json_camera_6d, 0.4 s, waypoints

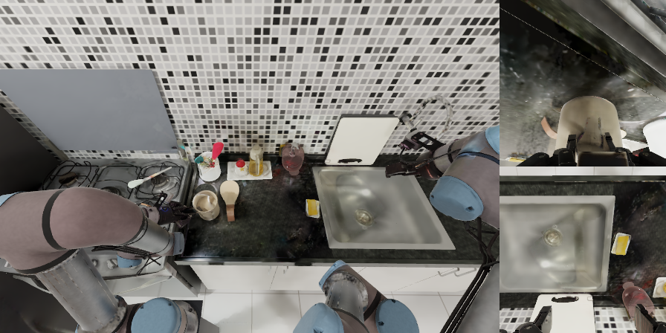R 473 23 694, 0 21 98, -100 -1 0, 87. L -263 202 993, 62 5 78, -58 -64 50, 32. Camera 1006, 0 -63 -78
{"right": {"position": [0.473, 0.023, 0.694], "rotation": [-0.012, 0.977, -0.212, -1.000, -0.012, 0.005], "gripper": 0.087}, "left": {"position": [-0.263, 0.202, 0.993], "rotation": [-0.530, 0.764, 0.367, -0.579, -0.643, 0.502], "gripper": 0.032}}

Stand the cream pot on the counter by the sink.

{"right": {"position": [0.473, 0.023, 0.694], "rotation": [-0.012, 0.977, -0.212, -1.000, -0.012, 0.005], "gripper": 0.087}, "left": {"position": [-0.263, 0.206, 0.997], "rotation": [-0.536, 0.761, 0.366, -0.577, -0.646, 0.499], "gripper": 0.000}}
